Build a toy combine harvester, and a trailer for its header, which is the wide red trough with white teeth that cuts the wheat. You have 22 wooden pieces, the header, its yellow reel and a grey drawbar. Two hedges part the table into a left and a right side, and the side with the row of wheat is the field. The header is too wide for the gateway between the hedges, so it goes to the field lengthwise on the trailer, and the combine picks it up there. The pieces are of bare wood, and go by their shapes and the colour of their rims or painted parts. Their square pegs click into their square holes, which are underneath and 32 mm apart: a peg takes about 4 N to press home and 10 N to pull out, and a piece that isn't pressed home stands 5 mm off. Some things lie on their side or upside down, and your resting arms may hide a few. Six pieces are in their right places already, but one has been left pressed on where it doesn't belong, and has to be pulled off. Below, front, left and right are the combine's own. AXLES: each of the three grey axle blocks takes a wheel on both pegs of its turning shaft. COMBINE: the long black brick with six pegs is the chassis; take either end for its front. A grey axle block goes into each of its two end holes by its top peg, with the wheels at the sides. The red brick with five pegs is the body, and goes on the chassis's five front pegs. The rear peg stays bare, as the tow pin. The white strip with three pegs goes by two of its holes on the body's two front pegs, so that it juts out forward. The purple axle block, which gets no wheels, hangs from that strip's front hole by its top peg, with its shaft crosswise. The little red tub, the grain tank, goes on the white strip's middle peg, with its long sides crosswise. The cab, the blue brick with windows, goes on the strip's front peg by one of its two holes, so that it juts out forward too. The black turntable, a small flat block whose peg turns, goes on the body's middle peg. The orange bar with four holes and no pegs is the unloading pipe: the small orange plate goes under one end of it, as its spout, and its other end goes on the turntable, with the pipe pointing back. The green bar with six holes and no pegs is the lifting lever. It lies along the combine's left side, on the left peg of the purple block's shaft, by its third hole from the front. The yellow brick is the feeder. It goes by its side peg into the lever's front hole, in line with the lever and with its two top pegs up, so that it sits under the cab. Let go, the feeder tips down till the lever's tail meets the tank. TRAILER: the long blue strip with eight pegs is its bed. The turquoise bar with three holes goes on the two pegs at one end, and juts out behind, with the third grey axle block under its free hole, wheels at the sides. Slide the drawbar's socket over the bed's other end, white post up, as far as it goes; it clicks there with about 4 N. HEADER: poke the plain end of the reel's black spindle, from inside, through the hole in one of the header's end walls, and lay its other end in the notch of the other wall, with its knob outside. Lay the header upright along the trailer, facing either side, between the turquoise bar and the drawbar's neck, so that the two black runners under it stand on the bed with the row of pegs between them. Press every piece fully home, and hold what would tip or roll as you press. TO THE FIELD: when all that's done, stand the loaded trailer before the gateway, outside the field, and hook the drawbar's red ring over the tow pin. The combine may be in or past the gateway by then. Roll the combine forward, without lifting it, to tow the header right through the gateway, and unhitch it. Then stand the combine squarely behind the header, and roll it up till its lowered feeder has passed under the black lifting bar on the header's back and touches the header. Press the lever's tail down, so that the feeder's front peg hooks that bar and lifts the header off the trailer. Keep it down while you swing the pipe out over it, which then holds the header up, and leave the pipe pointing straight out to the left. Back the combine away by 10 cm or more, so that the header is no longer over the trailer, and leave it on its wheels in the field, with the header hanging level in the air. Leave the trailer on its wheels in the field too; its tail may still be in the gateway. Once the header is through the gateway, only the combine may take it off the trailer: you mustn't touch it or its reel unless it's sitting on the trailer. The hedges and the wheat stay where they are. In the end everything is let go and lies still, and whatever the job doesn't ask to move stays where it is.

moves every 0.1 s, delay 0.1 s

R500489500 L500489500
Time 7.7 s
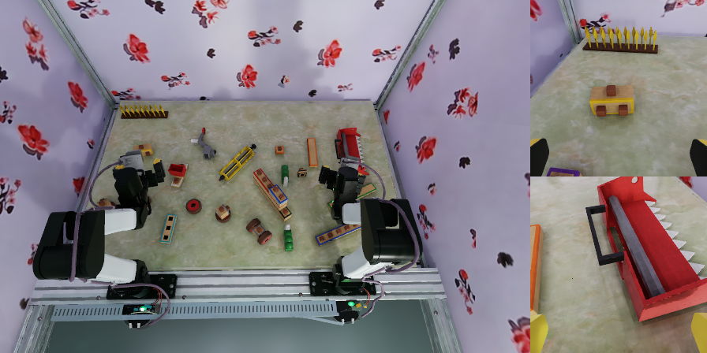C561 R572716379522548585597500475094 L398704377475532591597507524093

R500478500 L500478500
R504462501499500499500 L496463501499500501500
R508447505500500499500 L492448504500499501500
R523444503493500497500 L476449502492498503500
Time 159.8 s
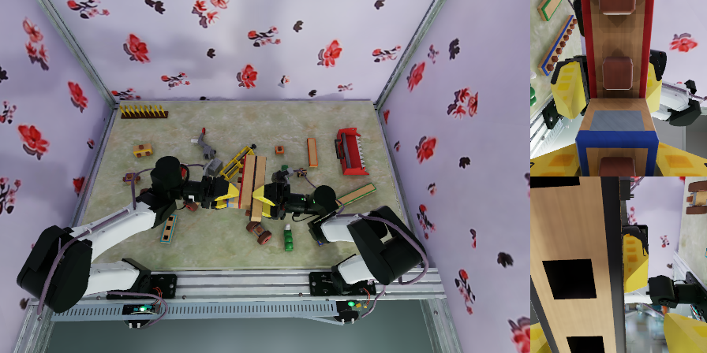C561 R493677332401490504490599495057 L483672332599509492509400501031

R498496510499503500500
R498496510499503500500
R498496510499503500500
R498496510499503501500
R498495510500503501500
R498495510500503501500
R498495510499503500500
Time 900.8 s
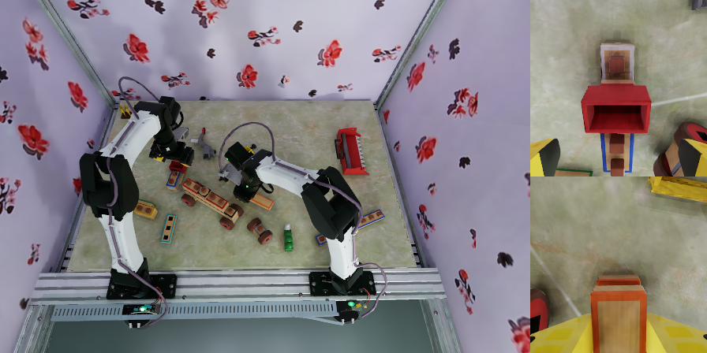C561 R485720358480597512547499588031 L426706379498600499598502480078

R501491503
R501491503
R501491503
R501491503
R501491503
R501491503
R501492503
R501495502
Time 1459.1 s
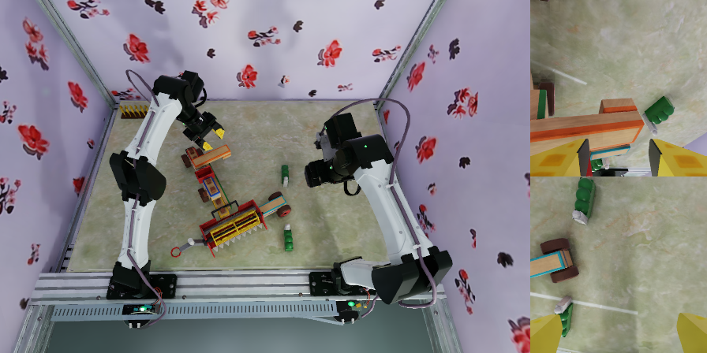C561 R545673349493595530597500524075 L465688384538592494572475565048

L504473468511501518510
L499477471510500516500
L499478470512501517500
L499482467512501518500
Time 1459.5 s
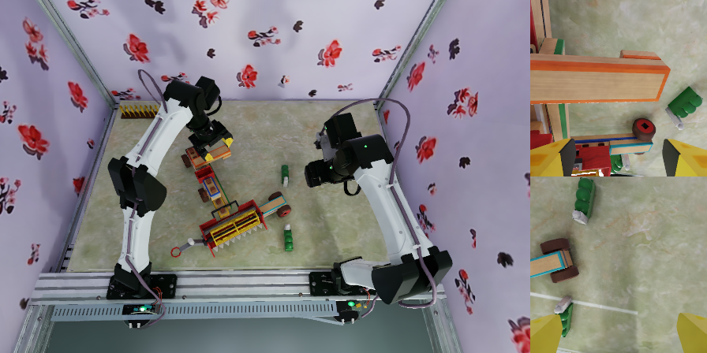C561 R545673349493595530597500524075 L467683375527596496577481561057

L497485475511500516500
L496484475514501516500
L492484473516501516500
L489486477514499514500
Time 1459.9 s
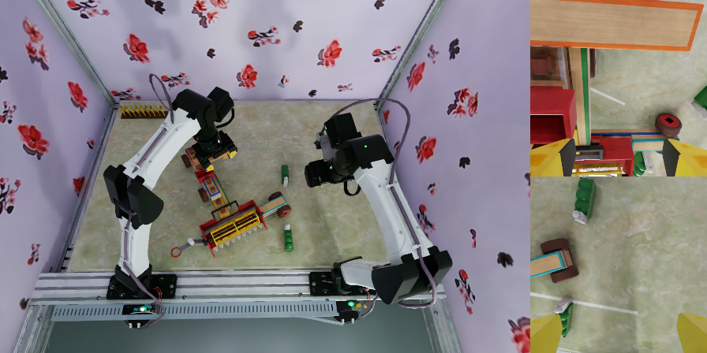C561 R545673349493595530597500524075 L468682362509600499583493555057

L491485480516500512500
L489488486517500511500
L488493486516500511500
L491491490515500509500
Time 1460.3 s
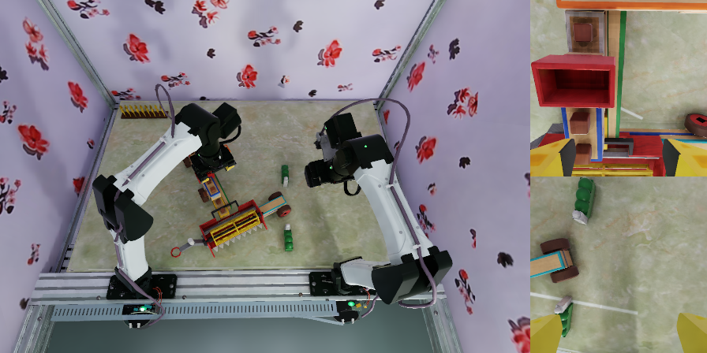C561 R545673349493595530597500524075 L466681354498600505586499551057

L493492495515499507500
L492494499514498505500
L492496500513498504500
L494495501512498503500
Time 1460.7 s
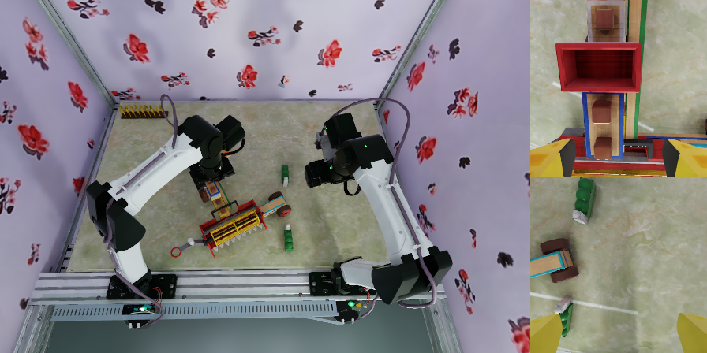C561 R545673349493595530597500524075 L464683349491599510587503549057

L496494502512499503500
L496495501512499502500
L495495501512499502500
L496492502511499501500
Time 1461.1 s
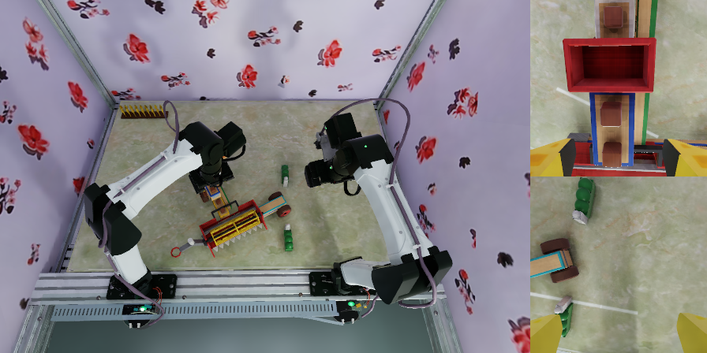C561 R545673349493595530597500524075 L463685347487598512588505548057

L498489505511498500500
L499489505510498500500
L499490505509498500500
L499490504509498500500
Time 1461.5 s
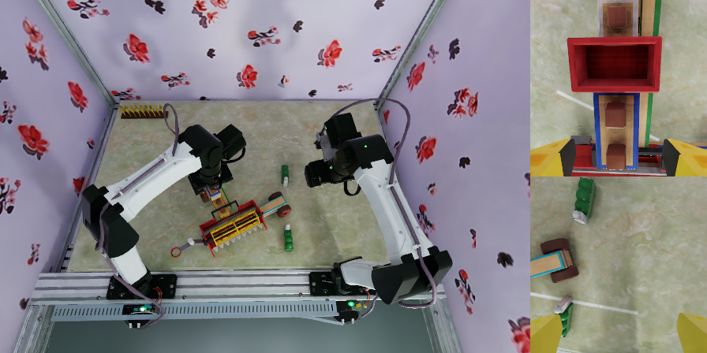C561 R545673349493595530597500524075 L463685348487598514588504548057

L498490504509498500500
L498489504509498500500
L498490504509498500500
L498490504508498500500
L498490504508498500500
L498490504508498500500
L498490504508498500500
L499490504508499500500
L499490503508499500500
L499493502506499500500
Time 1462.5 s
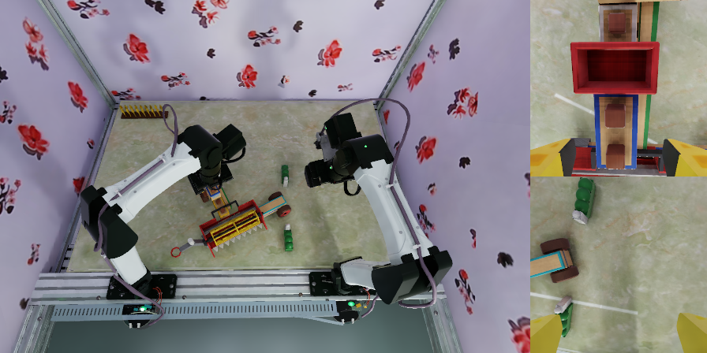C561 R545673349493595530597500524075 L463684348487598518587502549057

L499496502504499500500
L499498502503499500500
L499498501
L499498501
L499498501
L499498501
L499498501
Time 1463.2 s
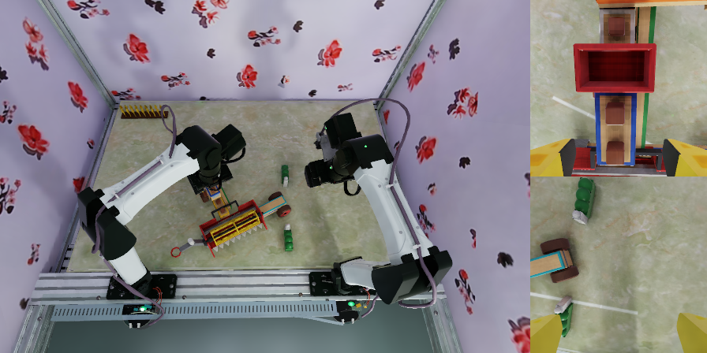C561 R545673349493595530597500524075 L463683348487597519587502549057

L499498501
L500498501
L500498501
L500498501
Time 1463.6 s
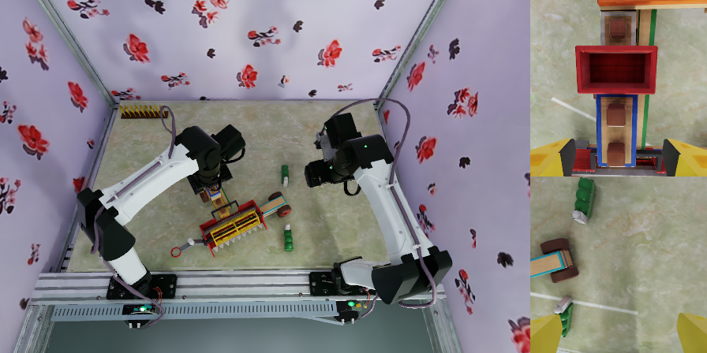C561 R545673349493595530597500524075 L462683348487597520587501549057

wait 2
L499506502
L497514503
L497520504
L498519506
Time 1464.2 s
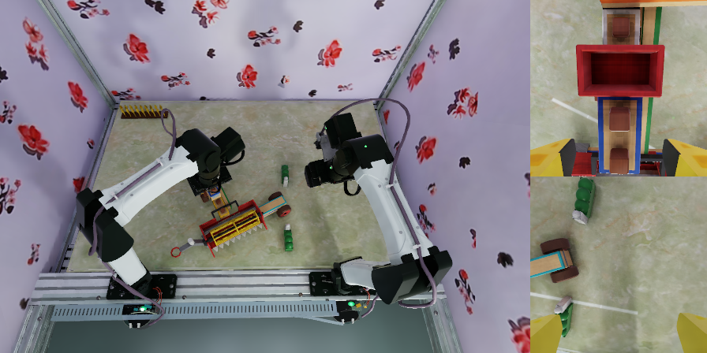C561 R545673349493595530597500524075 L462686348486597520587502549057

L500515508502501499500
L500509508503501499500
L499506508503501499500
L498506507
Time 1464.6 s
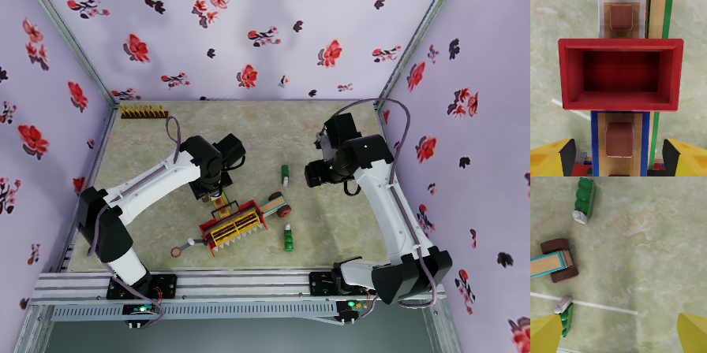C561 R545673349493595530597500524075 L462691348486597520587502549057

L497507507
L496506507
L496506507
L496506507
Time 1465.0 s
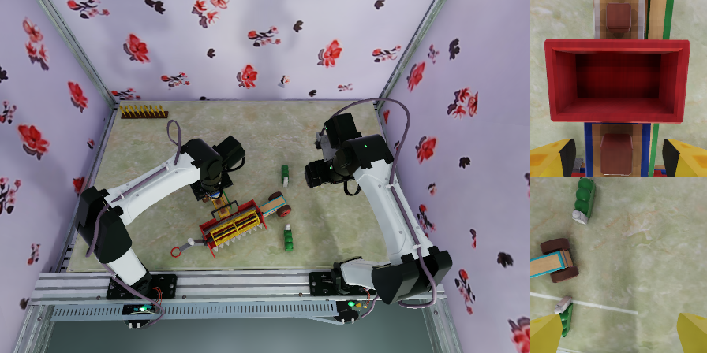C561 R545673349493595530597500524075 L462694349487597521587501550057

L496505506
L496502506
L497500505
L496499505
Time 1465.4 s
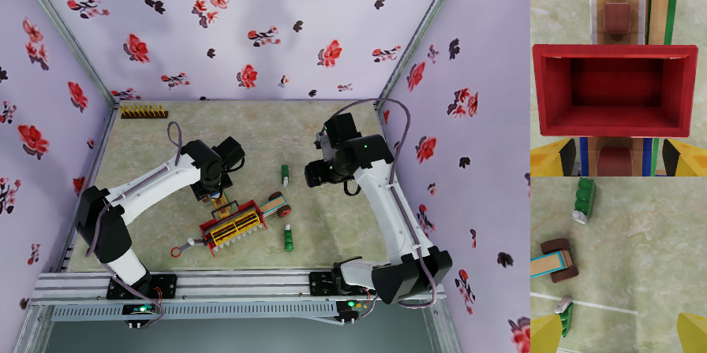C561 R545673349493595530597500524075 L462695349487597522587501550057

L496499504
L496500504
L496500504
L496500504
L496500504
L496500504
L496500503
L497500502
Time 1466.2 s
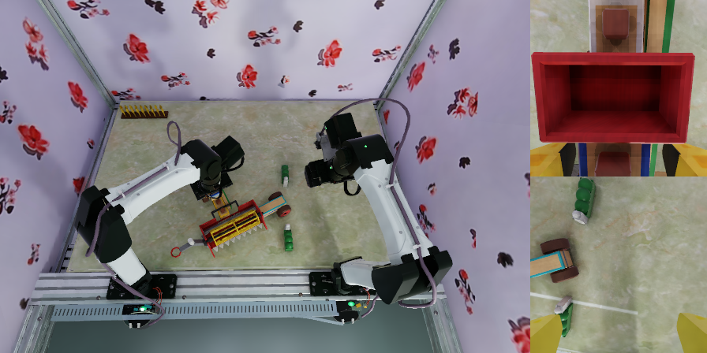C561 R545673349493595530597500524075 L462695350487597522587500549057

L497500502
L497499502
L497499502
L497499502
L497499502
L497499502
L498499502
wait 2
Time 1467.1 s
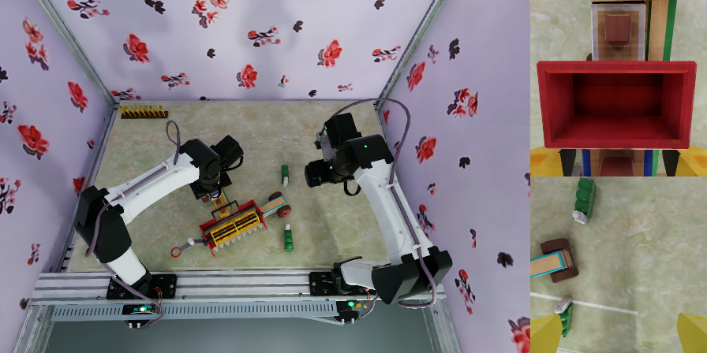C561 R545673349493595530597500524075 L461695350487597522587501549057

L500500501500500500495
L500500501500500500495
L500500500500500500495
L500500500500500500495
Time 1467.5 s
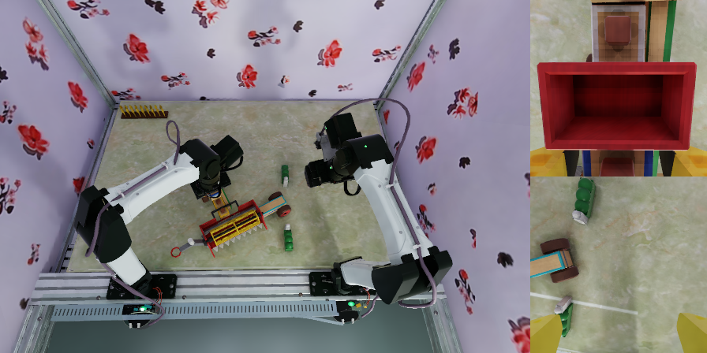C561 R545673349493595530597500524075 L461695350487597522587501549053

L500500500500500500495
L500500500500500500495
L500500500500500500495
L500500500500500500495
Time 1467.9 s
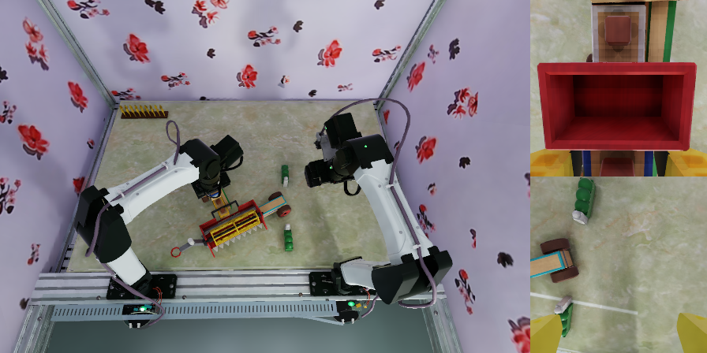C561 R545673349493595530597500524075 L461695350487597522587501549046

L500500500500500500495
L500500500500500500495
L500500500500500500495
L500500500500500500495
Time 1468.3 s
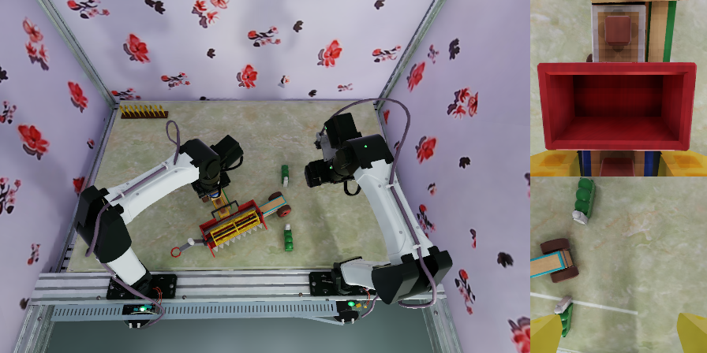C561 R545673349493595530597500524075 L461695350487597522587501549038

L500500500500500500495
L500500500500500500495
L500500500500500500495
L500500500500500500495
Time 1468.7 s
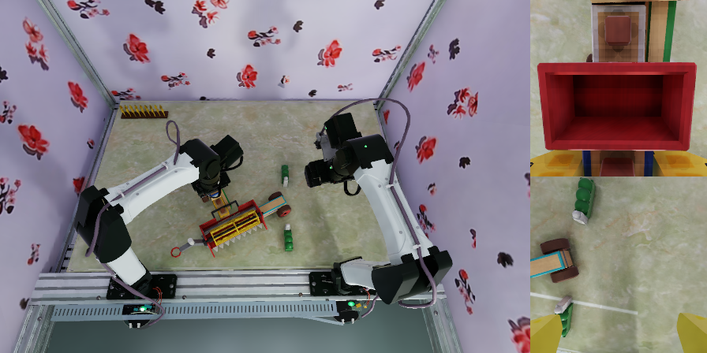C561 R545673349493595530597500524075 L461695350487597522587501549032

L500500500500500500495
L500500500500500500495
L500500500500500500508
hold
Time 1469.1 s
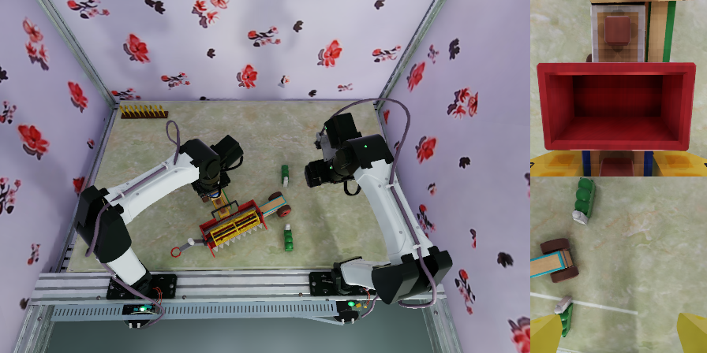C561 R545673349493595530597500524075 L461695350487597522587501549031

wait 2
L499500503
L497500505
L495500508
L494500511
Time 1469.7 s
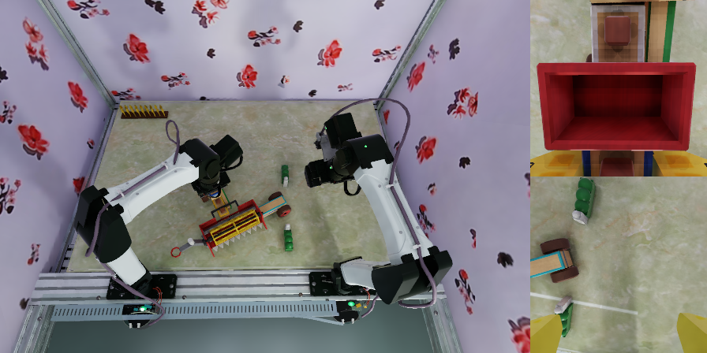C561 R545673349493595530597500524075 L460695351487597522587500549031

L493500514
L493500517
L492500520
L492500523
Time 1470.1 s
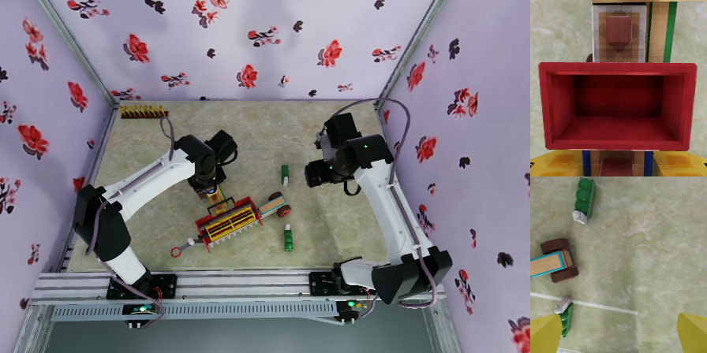C561 R545673349493595530597500524075 L456695355487597522587501548032

L494500526
L494500527
L494500528
L495500527
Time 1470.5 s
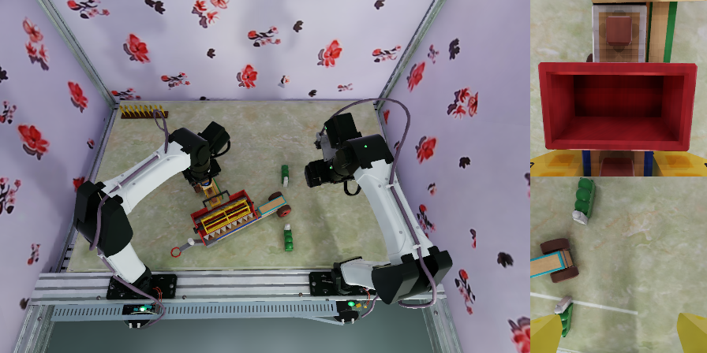C561 R545673349493595530597500524075 L452695361487597522587501549032

L495500528
L495501528
L495501528
L496501526
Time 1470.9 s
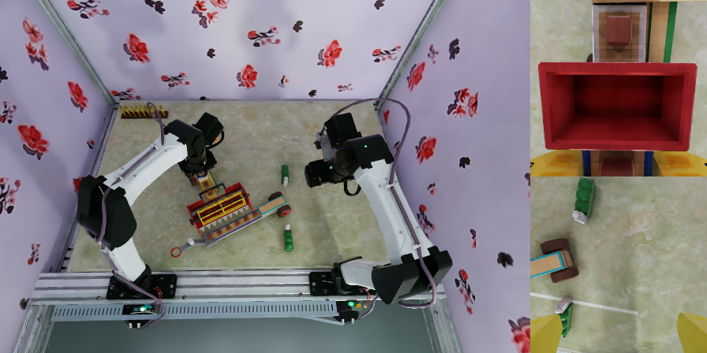C561 R545673349493595530597500524075 L449695367486597522587501549032

L499501521
L500501519
L501501517
L502501515
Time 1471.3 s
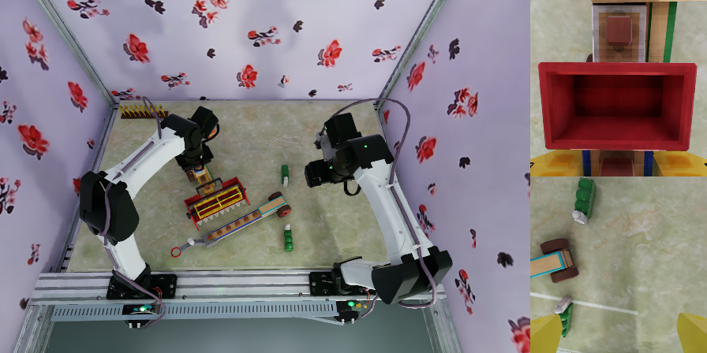C561 R545673349493595530597500524075 L446695372486597522587501549032

L502501515
L502502515
L502501515
L502502515
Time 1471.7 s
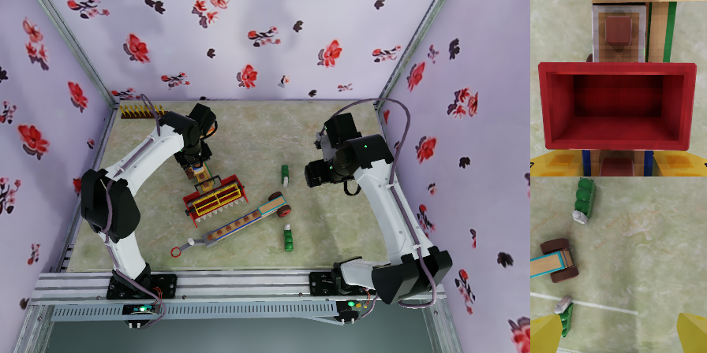C561 R545673349493595530597500524075 L445695373486597522587501549032

L502502516
L503502514
L504502511
L505502509
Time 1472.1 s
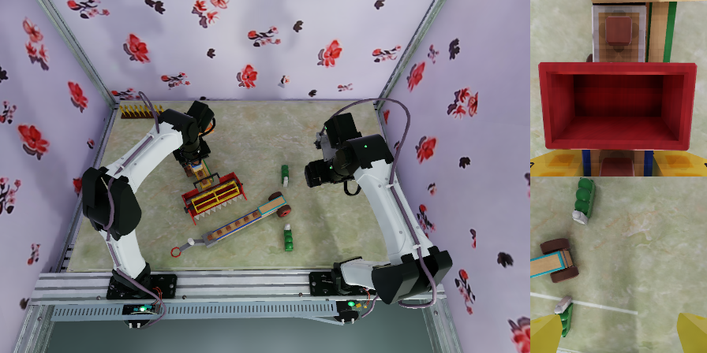C561 R545673349493595530597500524075 L444695375486597522587501549032

L506502508
L506502508
L506502508
L506502508
L506502508
L506502508
L506502508
L505502507
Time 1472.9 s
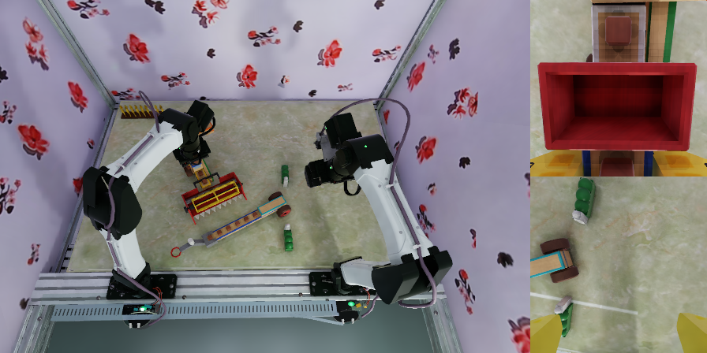C561 R545673349493595530597500524075 L444695376486597522587502549032

L505502506
L505502506
L505502506
L505502506
L505502506
L505502506
L505502506
L505502505
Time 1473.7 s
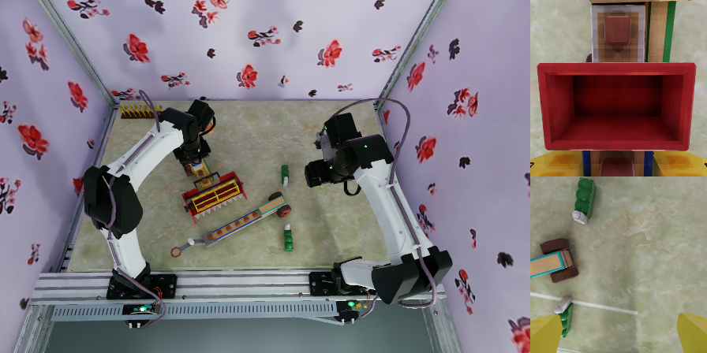C561 R545673349493595530597500524075 L444695376486597521587502549032

L505502503
L505502502
L504502502
L504502502
L505502502
L505502502
L505502502
L504502502
L505502502
L505502502
L502502501
L500501500500500500500
L500501500500500500526
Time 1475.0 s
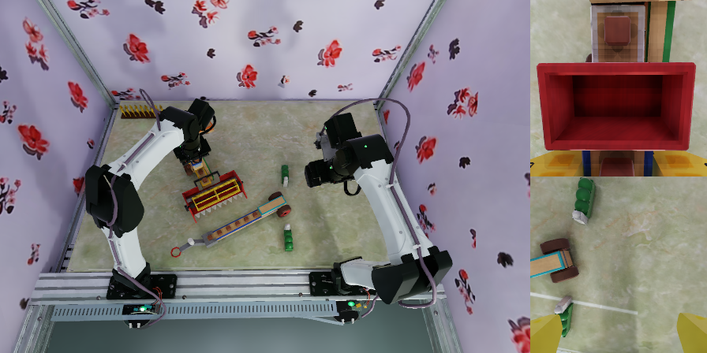C561 R545673349493595530597500524075 L444695377485597521587502549032

L500501500500500500526
L500501500500500500514
L499502499
L499502498
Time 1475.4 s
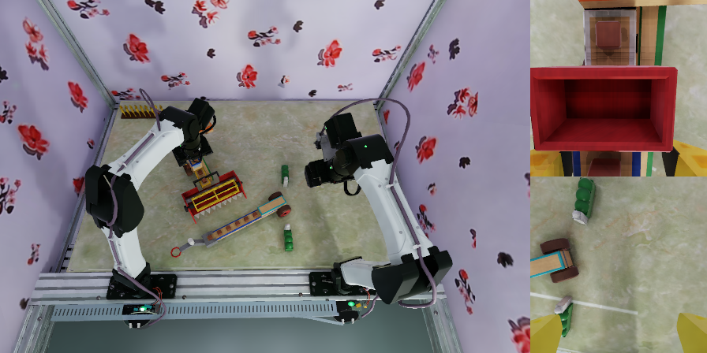C561 R545673349493595530597500524075 L444695378486596522587501549057

L499502498
L500495496
L501487494
L502477491
L502473486497500501500
L500472482495499502500
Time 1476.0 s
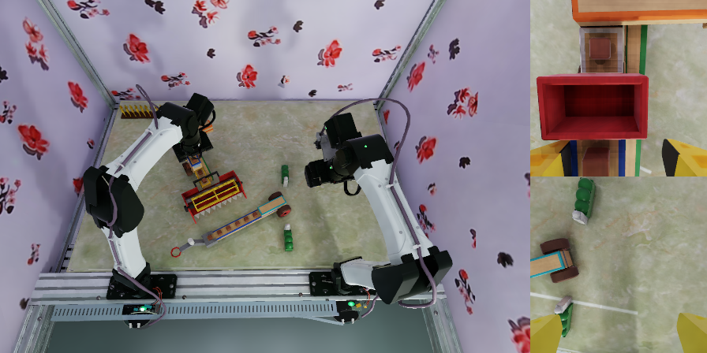C561 R545673349493595530597500524075 L445688380488596527587497549057

L501473478494499502500
L492471476493501502500
L482470475493502502500
L469475474492504502500
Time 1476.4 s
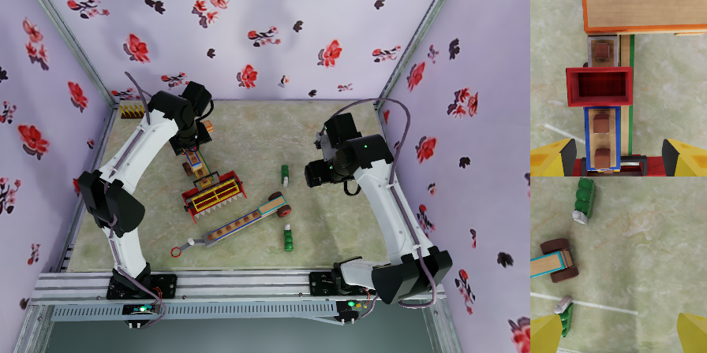C561 R545673349493595530597500524075 L446677378489595528588496547057

L460479473493506502500
L454480472494507501500
L454478468496509500500
L456480464497511500500
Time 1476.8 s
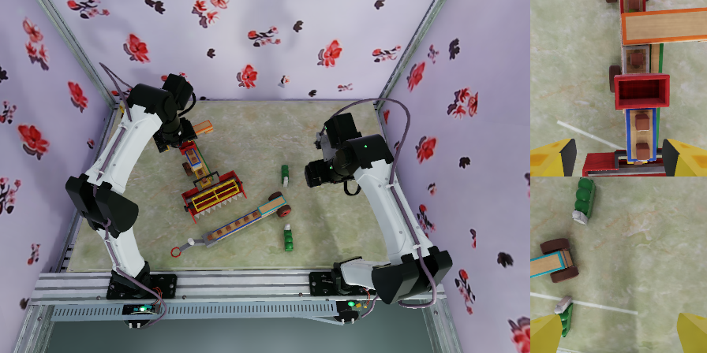C561 R545673349493595530597500524075 L435672376489596525589499545057

L459486463496512500500
L461491463496513500500
L463494463497513500500
L465495462498514500500
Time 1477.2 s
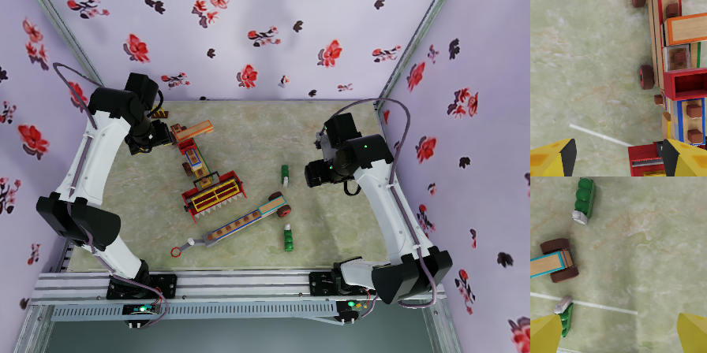C561 R545673349493595530597500524075 L419667367491596525593500536057

L468497461499514500500
L472499463501514500500
L478502468502513499500
L483502474503512499500
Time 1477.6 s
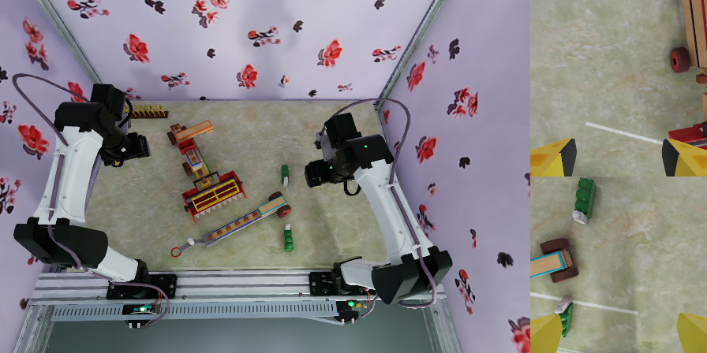C561 R545673349493595530597500524075 L408667357491597524596501529057

L490505481503511499500
L494508485503509499500
L497509487502507499500
L498507489503505499500
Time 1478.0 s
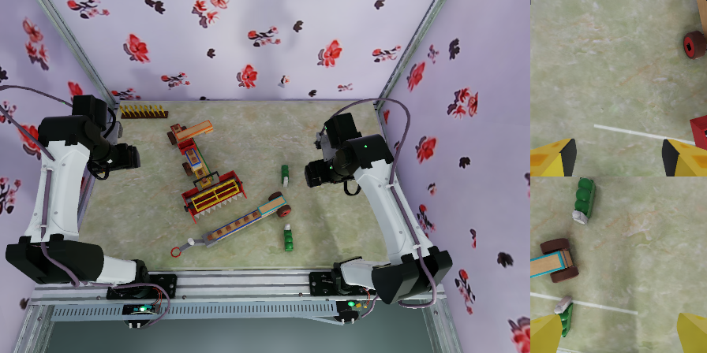C561 R545673349493595530597500524075 L403669352493596526598502521057

L498505490503504499500
L499505490503504499500
L498505490503503499500
L499506490503503499500
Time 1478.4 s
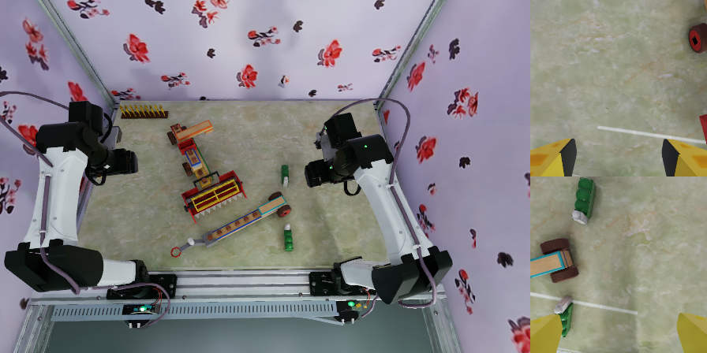C561 R545673349493595530597500524075 L401671350493596527599502517057

L500504491503502498500
L502502493503502498500
L503500495503501498500
L503501495
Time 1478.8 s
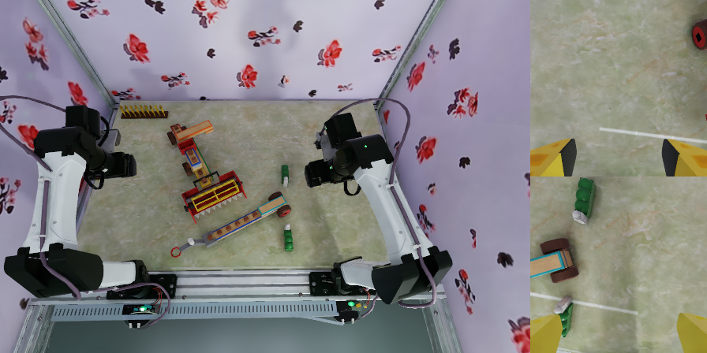C561 R545673349493595530597500524075 L400672349494596528599502515057

L503501494
L503501493
L503501493
L503501493
L503501493
L503501493
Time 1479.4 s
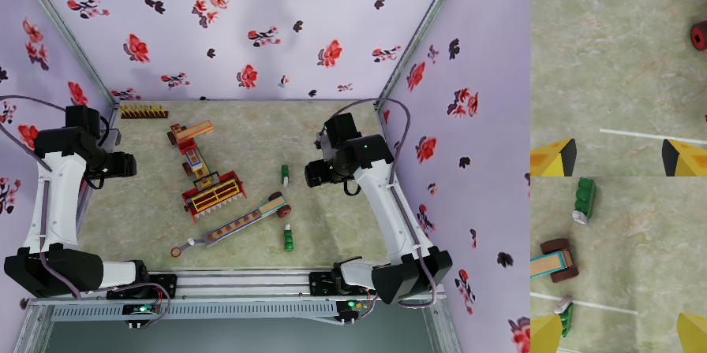C561 R545673349493595530597500524075 L400672349494596528599502515057

L503500494
L502499497
hold
hold
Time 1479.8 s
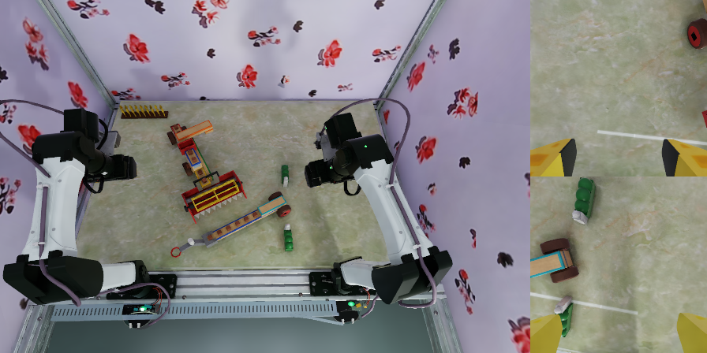C561 R545673349493595530597500524075 L401672348495595530599501515057

hold
hold
hold
hold
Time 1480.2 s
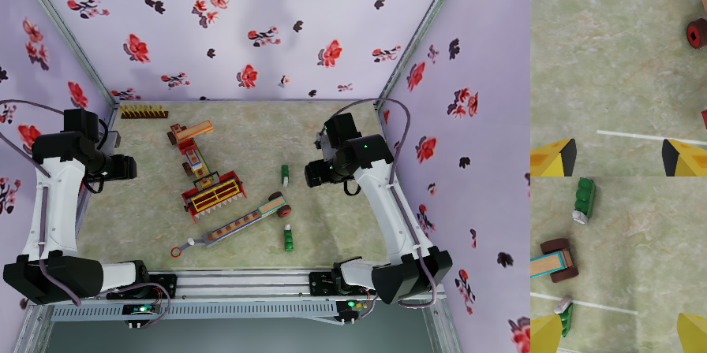C561 R545673349493595530597500524075 L401672348495595530599500515057

hold
hold
hold
hold
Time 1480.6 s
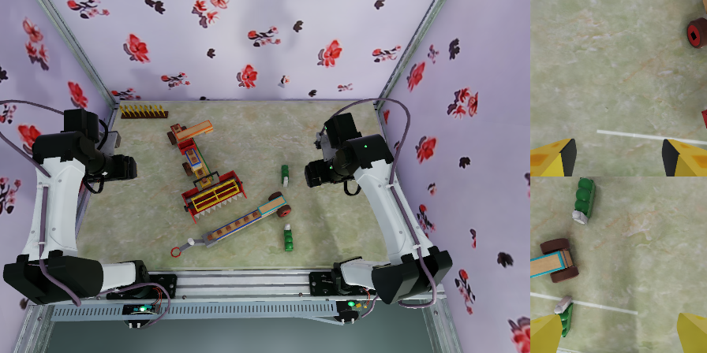C561 R545673349493595530597500524075 L401672348495595530599500515057

hold
hold
hold
hold
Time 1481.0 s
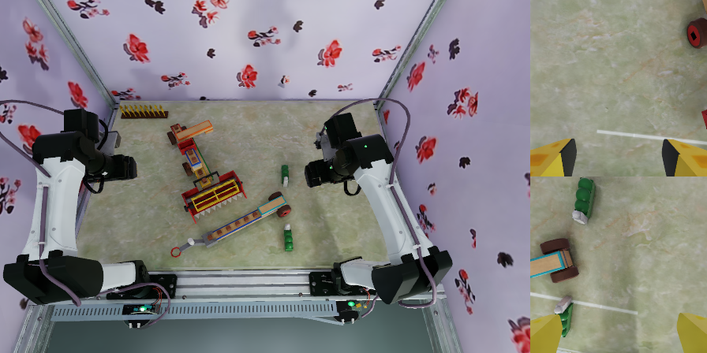C561 R545673349493595530597500524075 L401672348495595530599500515057

done
